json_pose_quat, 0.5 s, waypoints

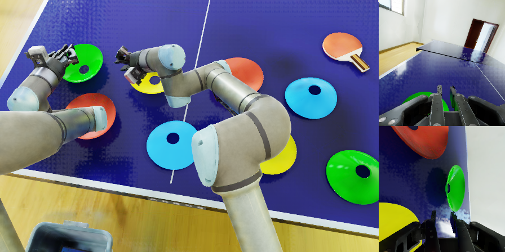R 746 310 93, 40 70 -59, 29 52 80, 30. L 723 460 205, 94 -11 -33, -5 -98 19, 18. Camera -3 24 1023, 47 3 -88, 1 -100 -3
{"right": {"position": [0.746, 0.310, 0.093], "rotation": [0.118, 0.226, 0.864, 0.435], "gripper": 0.030}, "left": {"position": [0.723, 0.460, 0.205], "rotation": [0.090, 0.815, 0.034, 0.572], "gripper": 0.018}}

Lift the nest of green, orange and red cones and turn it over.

{"right": {"position": [0.738, 0.376, 0.091], "rotation": [0.115, 0.228, 0.862, 0.438]}, "left": {"position": [0.723, 0.460, 0.206]}}
